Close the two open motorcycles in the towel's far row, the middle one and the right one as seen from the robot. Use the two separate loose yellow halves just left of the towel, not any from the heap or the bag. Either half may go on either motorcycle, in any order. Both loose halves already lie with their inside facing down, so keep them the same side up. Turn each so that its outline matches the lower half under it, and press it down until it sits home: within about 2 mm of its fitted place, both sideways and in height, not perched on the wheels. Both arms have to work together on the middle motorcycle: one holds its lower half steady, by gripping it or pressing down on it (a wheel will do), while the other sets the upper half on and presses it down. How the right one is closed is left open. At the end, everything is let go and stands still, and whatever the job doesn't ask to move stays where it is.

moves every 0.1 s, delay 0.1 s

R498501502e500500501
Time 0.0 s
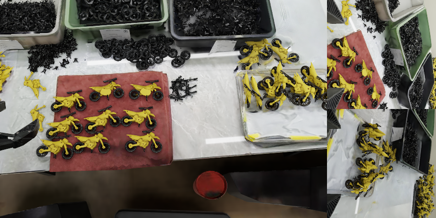C570 R627660295476559577596500529108e589650188 L411662310539558572589496455108e419643191

R492503509501499501500e499501504
R483505520503497503500e498503509
R473507531504495505500e498504514
R464508539504493506500e497505518
R453507546505492506500e496505522
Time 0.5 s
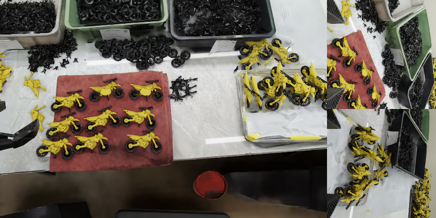C570 R615663309467553578593505536108e587651194 L411662310539558572589496455108e419643191

R443506552507491507500e494505524
R432505555507490509500e493505527
R423503556506490509500e492504530
R412499557506489509500e491503533
R403496554506488509500e490502534
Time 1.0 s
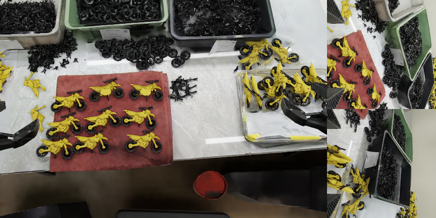C570 R582665334449539577586513550108e584653206 L411662310539558572589496455108e419643191

R397494548505488508500e490500535
R391492541504488508500e489498535
R387492532503488507500e488497535
R386494523502489506500e488495534
R388497514501489504500e488493534
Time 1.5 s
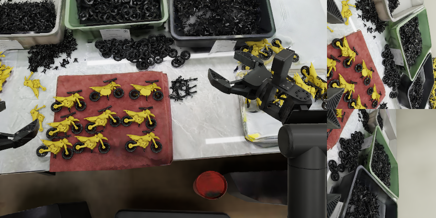C570 R528662352432527568573521565108e578652223 L411662310539558572589496455108e419643191

R393501505500490501500e488492533
R400506498499491499500e488490532
R408512490498492498500e489489530
R420519486498493495500e490488528
R432525483498494493500e490488526
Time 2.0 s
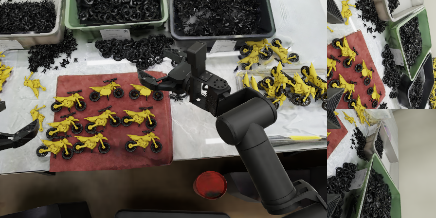C570 R480668350424530558564522573108e572647238 L411662310539558572589496455108e419643191

R444528483499496491500e491488524
R457532483499497490500e492488522
R468534485499498489500e493488520
R480534488500500489500e494488518
R488531491501500489500e495489515
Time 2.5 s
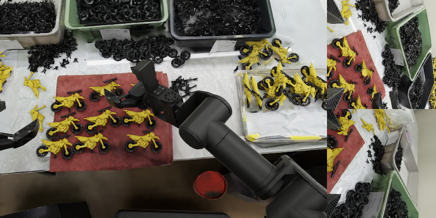C570 R461685342429544555566512574108e568642248 L411662310539558572589496455108e419643191

R495529494501500489500e495491513
R500523497501501491500e496492511
R502518499502501493500e497493508
R503513500502501495500e498495506
R501508500501501497500e498497504
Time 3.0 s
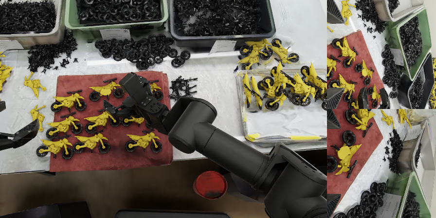C570 R461697341438552558569501573108e567638253 L411662310539558572589496455108e419643191

R500502500e499498502
hold
hold
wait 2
Le490491494
Le479482488
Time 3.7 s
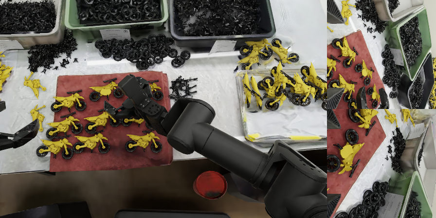C570 R461697341438553558569500573108e566637254 L412661311539557572589496455108e416640189

L497502498e475477486
L497503497e476475487
L498503497e476474488
L498503497e477473490
L498503498e478472491
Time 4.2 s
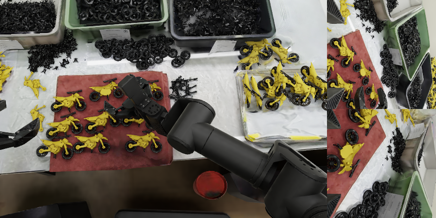C570 R461697341438553558569500573108e566637254 L412661311539557572589496455108e405627184

L498503498e478471493
L498503497e479469494
L497503497e481469496
L497503497e482468498
L498503498e485473500
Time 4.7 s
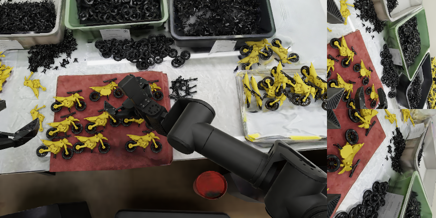C570 R461697341438553558569500573108e566637254 L412661311539557572589496455108e396616182

L499504498
L499503498
hold
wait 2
R500500500500500500491 L497502505498497500492
R500500500500500500491 L494505510496495500492
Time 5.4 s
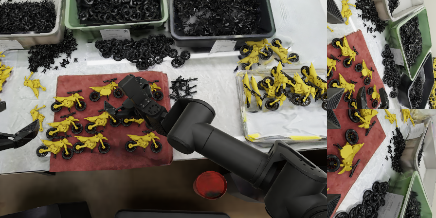C570 R461697341438553558569500573105e566637254 L410663311537560571590495457106e393611183

R500500500500500500493 L495505512496495500493
L496505510497496500500
R500500500500500500491e502495506 L496505510497495500492
R500500500500500500492e502494506 L495506511496494500493
R501501501500499499493 L495506512496495499494
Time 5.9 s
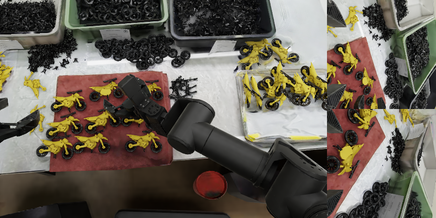C570 R461697341438553558569500573093e567636255 L407666317530564570594492467095e391611190

L496504510497496499500
R500501500500500500491 L495505510497495500492
R500501500500500500491 L495506511496494500492
R500501499500500499493 L495507512496494500493
L497504509497496500500
